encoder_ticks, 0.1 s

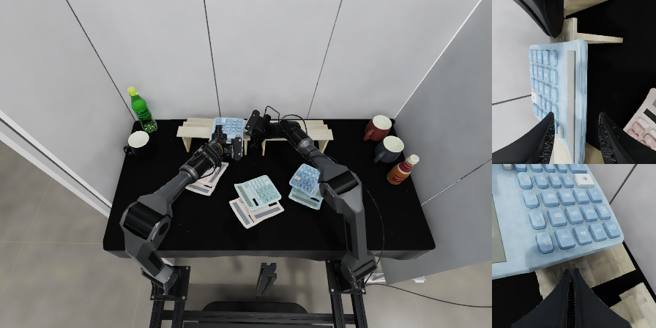R joints 25 126 -110 30 38 -61, 505 16 131, 45 59 -67, 88 -43 21, 0. L joints -31 97 -75 30 29 47, 439 113 163, 70 -15 -70, -70 7 -71, 36. Camera -128 41 985, 50 -1 -87, -3 -100 -1
2329,3483,797,2393,2479,1351,0,1695,3153,1197,2390,2380,2587,36

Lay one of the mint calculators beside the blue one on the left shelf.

2329,3492,802,2385,2488,1353,0,1668,3090,1239,2365,2408,2648,36
